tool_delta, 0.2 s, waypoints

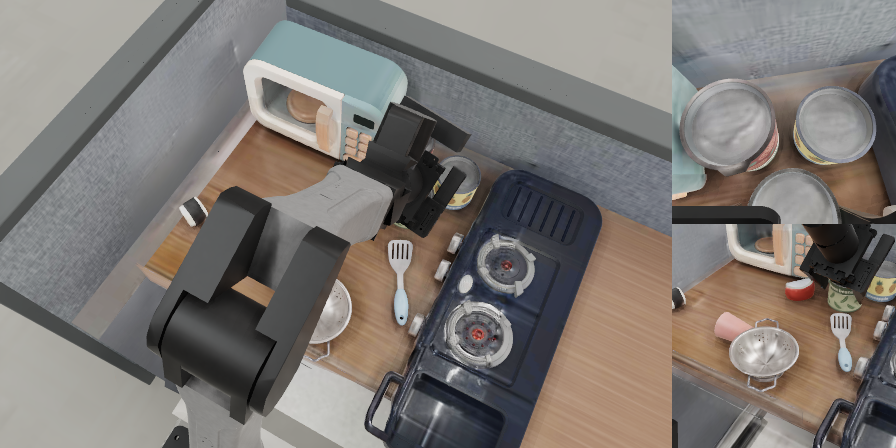R 99 731 375, 40 77 50, 78 0 -62, 74. Camera 757, 0 91 42, 100 0 0

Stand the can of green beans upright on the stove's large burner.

R508503501500502499460
